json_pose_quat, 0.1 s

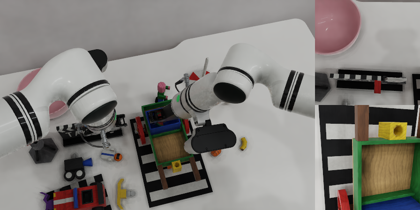R 435 -20 88, 29 30 -91, -6 95 29, 19. L 414 106 145, 26 1 -96, 1 -100 0, 11. Camera 111 68 804, 45 -11 -89, -25 -97 0
{"right": {"position": [0.435, -0.020, 0.088], "rotation": [0.151, -0.009, 0.977, 0.152], "gripper": 0.019}, "left": {"position": [0.414, 0.106, 0.145], "rotation": [0.003, -0.991, -0.006, -0.133], "gripper": 0.011}}

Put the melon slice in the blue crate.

{"right": {"position": [0.435, -0.019, 0.088], "rotation": [0.150, -0.009, 0.977, 0.152], "gripper": 0.033}}
